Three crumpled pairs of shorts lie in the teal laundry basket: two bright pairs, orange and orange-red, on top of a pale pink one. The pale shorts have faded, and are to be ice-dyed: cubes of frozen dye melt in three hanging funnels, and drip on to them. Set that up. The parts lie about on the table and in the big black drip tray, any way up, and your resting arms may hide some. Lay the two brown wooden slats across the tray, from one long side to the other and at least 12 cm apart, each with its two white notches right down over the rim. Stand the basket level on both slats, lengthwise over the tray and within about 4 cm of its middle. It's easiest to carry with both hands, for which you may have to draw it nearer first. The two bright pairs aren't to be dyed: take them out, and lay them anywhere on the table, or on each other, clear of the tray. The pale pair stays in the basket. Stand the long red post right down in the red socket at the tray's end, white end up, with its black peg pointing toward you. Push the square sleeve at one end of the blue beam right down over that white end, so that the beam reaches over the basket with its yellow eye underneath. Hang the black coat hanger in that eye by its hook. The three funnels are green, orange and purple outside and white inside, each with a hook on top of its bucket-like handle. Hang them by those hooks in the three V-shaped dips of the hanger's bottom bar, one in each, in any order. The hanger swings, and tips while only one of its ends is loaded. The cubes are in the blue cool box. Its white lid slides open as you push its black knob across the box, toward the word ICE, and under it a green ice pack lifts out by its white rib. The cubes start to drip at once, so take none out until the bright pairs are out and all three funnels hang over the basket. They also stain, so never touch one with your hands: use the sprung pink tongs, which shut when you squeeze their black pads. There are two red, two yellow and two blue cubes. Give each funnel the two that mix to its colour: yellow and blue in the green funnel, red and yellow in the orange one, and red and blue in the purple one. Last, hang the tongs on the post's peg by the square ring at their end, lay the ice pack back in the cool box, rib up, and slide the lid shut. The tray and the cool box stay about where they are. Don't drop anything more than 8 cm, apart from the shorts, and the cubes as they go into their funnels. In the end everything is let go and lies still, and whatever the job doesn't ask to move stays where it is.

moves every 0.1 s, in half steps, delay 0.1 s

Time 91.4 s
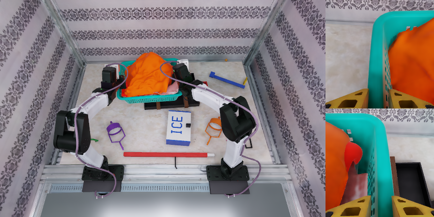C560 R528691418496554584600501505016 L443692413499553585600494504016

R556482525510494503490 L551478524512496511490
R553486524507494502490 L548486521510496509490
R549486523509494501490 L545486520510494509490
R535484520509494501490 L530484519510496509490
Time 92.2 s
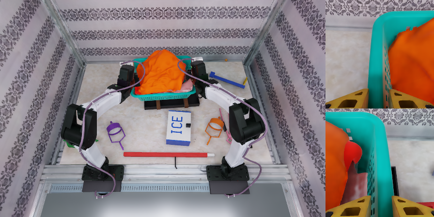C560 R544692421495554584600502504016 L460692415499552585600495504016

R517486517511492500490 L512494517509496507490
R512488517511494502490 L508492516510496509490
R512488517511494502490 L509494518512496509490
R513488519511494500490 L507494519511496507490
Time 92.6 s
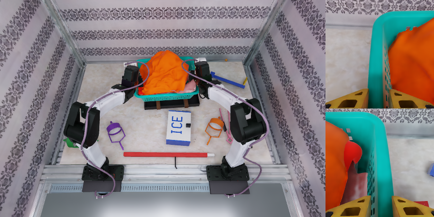C560 R547694421495555583600502505016 L463694415499553585600496504016

R511486519513494500490 L507494519511496507490
R512484521513494502490 L507492521513496508490
R509482520513494502490 L505490521513496508490
R505478521513494502490 L499486522513496508490
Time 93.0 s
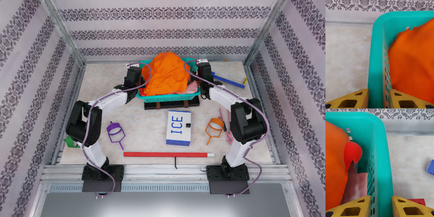C560 R550696421495556583600502505016 L465696415499554584600495505016

R499474522515494501490 L495482521513496508490
R497474520515494501490 L492480520513496508490
R497474520515494501490 L492480520513496508490
R497474520515494501490 L492480520513496508490
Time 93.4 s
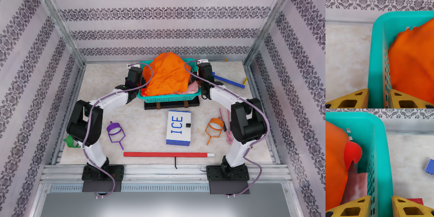C560 R550696421495556583600501505016 L466696415499553585600495505016

R496474518513494502490 L492482520513496508490
R495480515510494503490 L488486515510496509490
R491488510505494502490 L488494508505496509490
R491496503 L489502504503496508490
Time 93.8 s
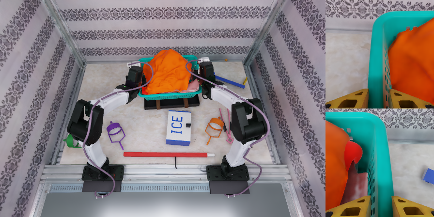C560 R551693423494551586600502506016 L467693418499548588600495504016

R490500501 L487508500498496507490
R489502500 L489510500498496505490
R491502499 L489512498496496506490
R491502499 L489512498496496506490
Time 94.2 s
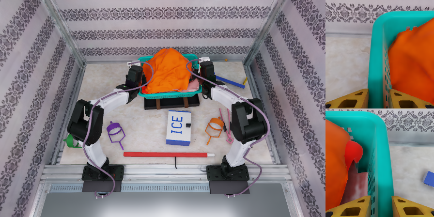C560 R551692424494550586600502506016 L466692418498547588600496504016

R491502499 L490512497498498505490
R494502500 L490512497
R494502500 L491512499
R494502500 L493512498
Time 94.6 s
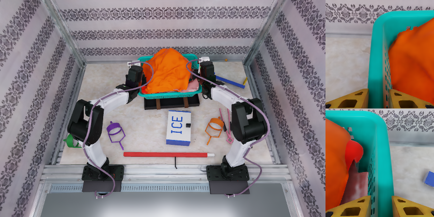C560 R551692424493550586600502507016 L466692418498547588600497504016

R496502499 L493512498
R496502499 L493510498
R496502501 L493510498
L495510498
L497508497
L497508497
L497508497
L497508497
L499506496
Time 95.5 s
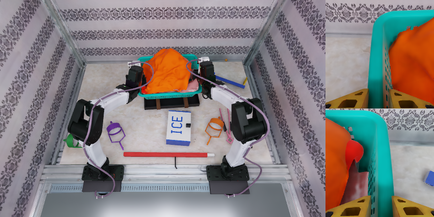C560 R551693424493551586600502507016 L466693418497547588600498504016

L499506496
L499504496
R500496500
R501494502
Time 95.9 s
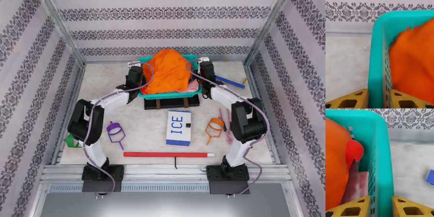C560 R550693424493552585600502507016 L466694418497548588600498505016

R500504500 L499512498
R498514501 L499522496
R497522499 L499528496
R500528500 L501532497
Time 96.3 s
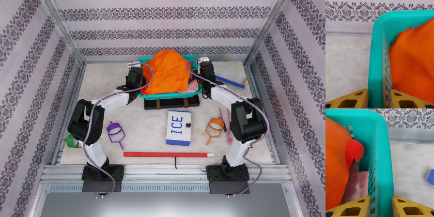C560 R550695423492552585600502508016 L465695418497547588600498505016

R502528499 L502532499
R504526499507502502490 L502530499
R503524497507502502490 L502528499
R504522499507502502490 L502526499
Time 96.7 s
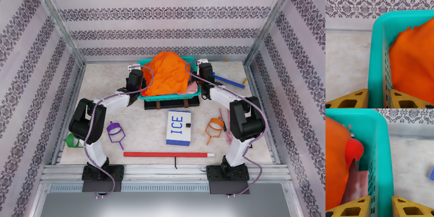C560 R550698423492553584600502508016 L465698418497547588600498505016

R502522499507502502490 L502526499
R504526499504502501490 L504530499
R503526497 L503532497494500500490
R504526494 L505532496491502499490
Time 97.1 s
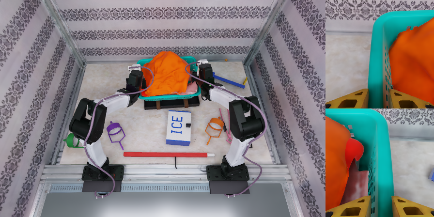C560 R550698424492551585600502508016 L465698418496545589600498505016

R504526494 L503534497491502499490
R504526494 L503534497491500499490
R504526494 L505534496491502499490
R504528494 L505534496491502499490
R504526494 L502532495491500499490
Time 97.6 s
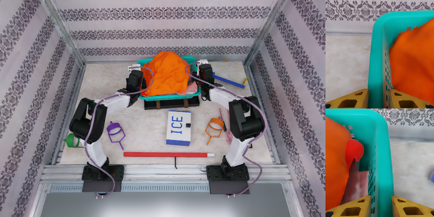C560 R550698424491550586600503508016 L465698418496544590600498505016

R504524494 L502530495491502499490
R504522492 L502530493489502498490
R504522492495502498490 L501528491489502498490
R503520490493502498490 L502526489489502498490
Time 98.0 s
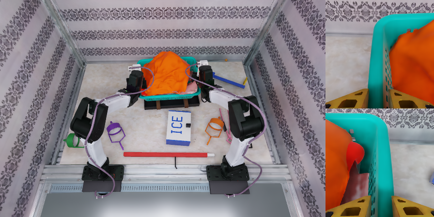C560 R550698425491548588600503508016 L465699419496544590600498506016

R503520490493502498490 L502526489489502500490
R503520490492502496490 L500524489489500500490
R503520490492502496490 L500524489489500500490
R504520492492502496490 L499524490489500500490
R504520492493502498490 L499524490489500500490
R504518492493502498490 L499524490489500500490
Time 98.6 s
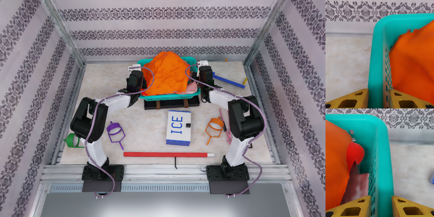C560 R550699424492547588600503508016 L465699419496544590600498506016

R504518492493502498490 L499524490489500500490
R504516492493502498490 L499524490489500500490
R504516492493500498490 L499522490489500500490
R504516494493500498490 L499522490489500500490
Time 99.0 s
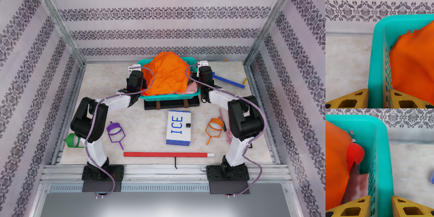C560 R550699424492548588600503507016 L465699419496544590600498505016

R502514495493500498490 L499522490489500500490
R502514495493500498490 L499522490489500500490
R502514495493500498490 L499522490489500500490
R502514495493500498490 L497520491491500499490
R502512495 L497518492491500499490
R503510497 L497514492493500498490
R501508497 L500512494
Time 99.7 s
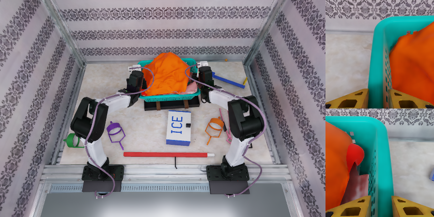C560 R550700424492549587600503507016 L465700419496545589600498506016

R502506499 L500510494
R502504499 L500510494
R502506499 L501502497500500500531
R502504499 L503492503503500501531
L501494504503500501525
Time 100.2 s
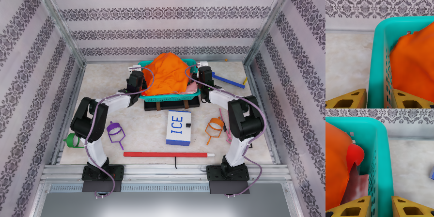C560 R550700423493550586600503506016 L465700419495546589600500506045

L505494502
L499488485499496496500
L495482468495494498500
L497466456493496498500
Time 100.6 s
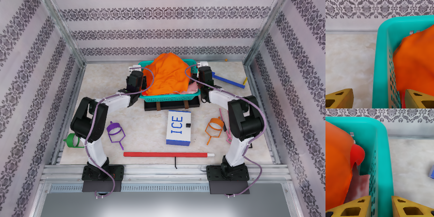C560 R550700423493550586600503506016 L464700418495546589600502505046

L500448447495498498500
L499424456501496496500
L501398472507496491500
L502368487516494486500
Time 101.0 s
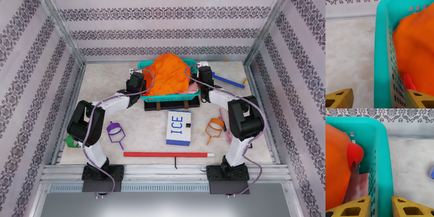C560 R550700424493550586600503506016 L464703410493557582600509502046

L504340501526492482500
L508338512532492478500
L510352516534492477500
L507360513532492478500
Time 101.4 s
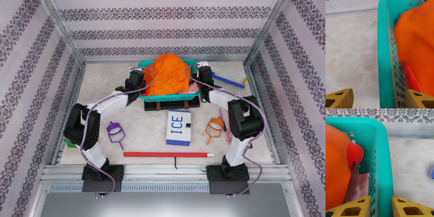C560 R550700424493550586600503506016 L464697407493560579599511501046

L506356511532490478500
L507354514534490477515
L509356518538490476515
L501352515534486475508
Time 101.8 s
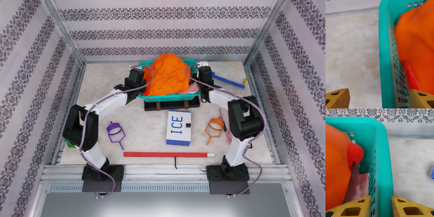C560 R550700424493550586600503506016 L464695407492562578599512501056

L494344513530484477500
L496346514532484476500
L506340511530482477500
L511338502525480476500
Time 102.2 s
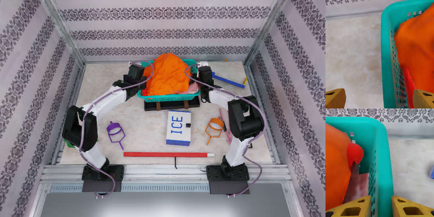C560 R550700424493550586600503506016 L463689406490564577599512502060

L513348506527482475500
L534364501527490475500
L550390491524494477500
L569386486524498477500
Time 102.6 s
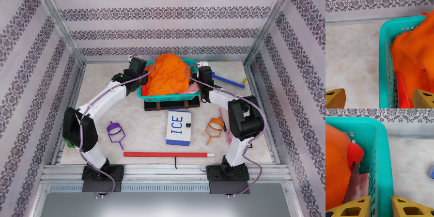C560 R550700424493550586600503506016 L468679405491564576599510503060

L585394493525500474500
L585414500521500476500
L584436502517500477500
L558436507517496477500
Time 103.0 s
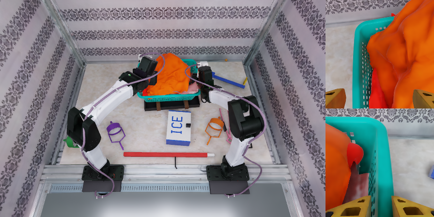C560 R550700424493550586600503506016 L482676401499565576599509494060

L558436509517494477500
L562432512519494476500
L569432514518494474500
L552434514519494476500
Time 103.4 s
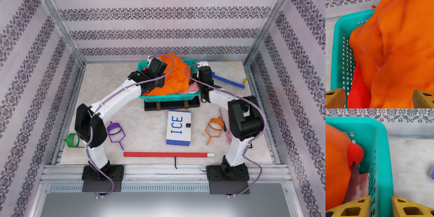C560 R550700424493550586600503506016 L492679400501568573599509490060

L540436516517490477500
L535434520518488474500
L540432522518490474500
L539436520518490474500
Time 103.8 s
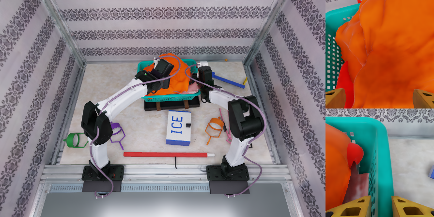C560 R550700424493550586600503506016 L495681400501570571599510489060

L530432519519490476500
L526430520520490474500
L526428520520490474500
L531430521520490474500
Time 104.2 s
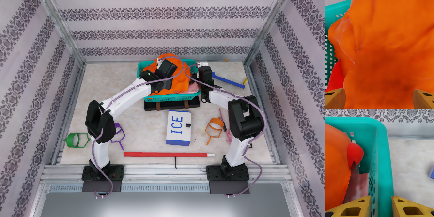C560 R550700424493550586600503506016 L498683400501572570599510488060

L533432522518490474500
L533434520518490474500
L526432520518490474500
L521428518520490474500
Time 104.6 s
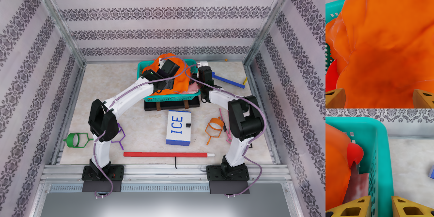C560 R550700424493550586600503506016 L500684400501573569599511488060

L519424519522490473500
L522422520522490473500
L522422520522490473500
L522422520522490473500
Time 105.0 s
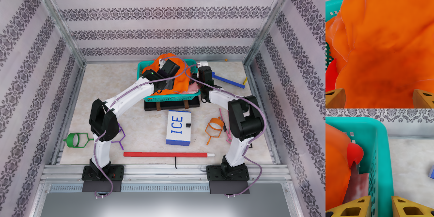C560 R550700424493550586600503506016 L500684400501573569599510488060

L517432517521492476500
L512448515517492481500
L507458513514494486500
L503462509511496490500
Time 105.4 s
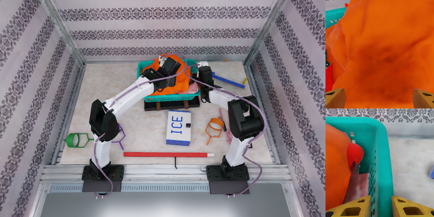C560 R550700424493550586600503506016 L503679402504569572600503492060

L502470506508498493500
L501478502507500495500
L497484499
L497488497
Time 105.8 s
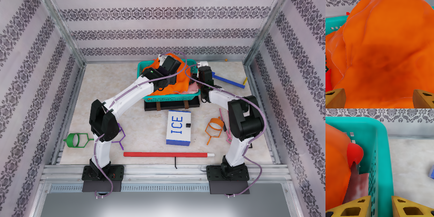C560 R550700424493550586600503506016 L503677403505566575600500494060

L496494495
L496504495
L497512497498502505500
L499516496496502506500
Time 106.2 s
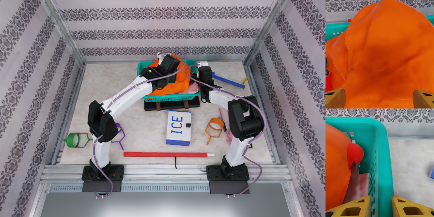C560 R550700424493550586600503506016 L503674403506564576600498494060

L499516498495502504500
L499514498
L499514498
L499514498
L499512498
L499512498
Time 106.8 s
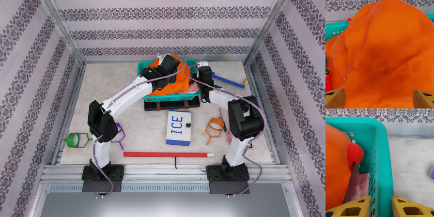C560 R550700424493550586600503506016 L503674403506564576600499493060

L499510498
L504524518498498501500
L508536535498494501500
L514550550498492501500
L521558560498492501500
L516546562501490497500
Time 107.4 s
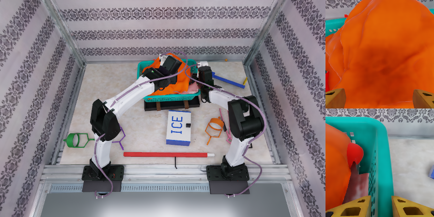C560 R550700424493550586600503506016 L505679405504566575600501493060

L508528563505490496500
L503514563508490493500
L503510563508492493500
L504514558508494493500
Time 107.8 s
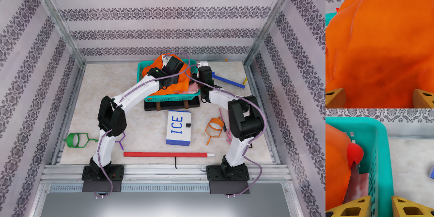C560 R550700424493550586600503506016 L506686411501568574600503496060

L504518554506494494500
L505516549506496494500
L507510542506496494500
L506508540506498494500
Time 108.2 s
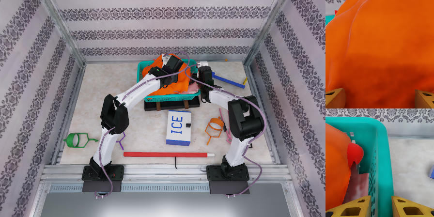C560 R550700424493550586600503506016 L506689414500568574600503497060

L506506540506498494500
L505508543506498494500
L505512545506498494500
L507514544506498494500
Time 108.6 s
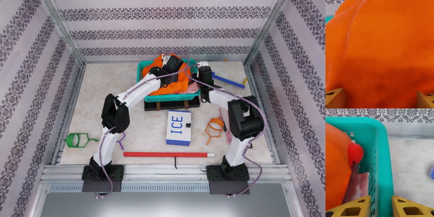C560 R550700424493550586600503506016 L506689416500567574600503497060

L506512540506498494500
L506510536504498494500
L505510532504498494500
L505510532504498494500
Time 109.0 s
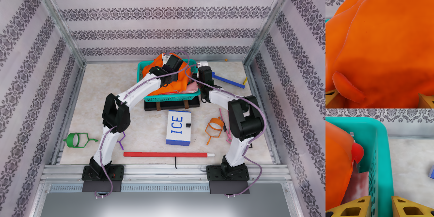C560 R550700424493550586600503506016 L506689417500567575600503497060

L503512531504498494460
L504512528504498494460
L500512523503498497460
L495514517500498500479
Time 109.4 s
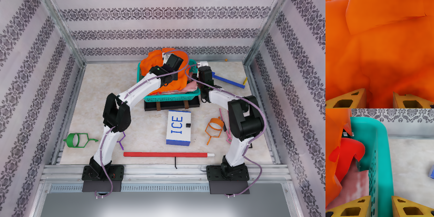C560 R550700423493550586600503506016 L507689420502565576600499497019

L496514508498498501483
L497514503496498501483
L496514501496500501483
L496514499
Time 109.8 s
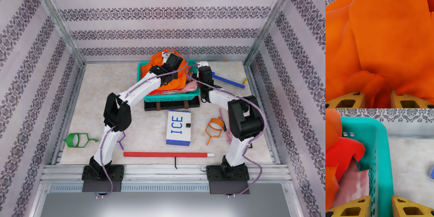C560 R550700423493550586600503506016 L507689421502564577600499498018

L496514499
L496514499
L496514499
L496514499
L496514499
L496514499
L496514499
L488510489490500508490
L480506480485500512490
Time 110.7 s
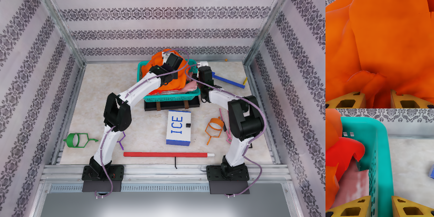C560 R550700423493550586600503506016 L507689421502564577600499498018

L479476482488498513490
L476448487492498513490
L484412491505498507490
L487388494518496502487
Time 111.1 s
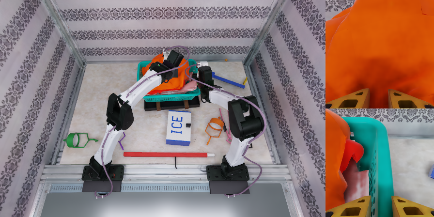C560 R550700423493550586600503506016 L507684422502566575600500498012

L488384485523496500489
L493376479528496501489
L492368467532496501490
L493340456540498499490
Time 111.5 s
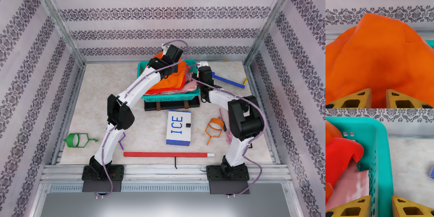C560 R550700423493550586600503506016 L506678424500562579600502499012

L492346458537498495490
L493354462533498492490
L493336458538498488490
L496356459535498490490
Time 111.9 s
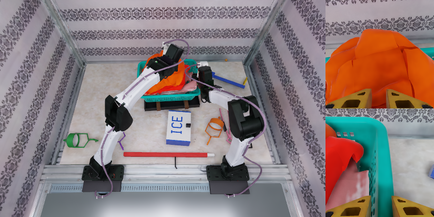C560 R550700423493550586600503506016 L506671422498556583600505499011

L498364458530500489490
L499334449540500486490
L497342455537500485490
L497348455534500483490
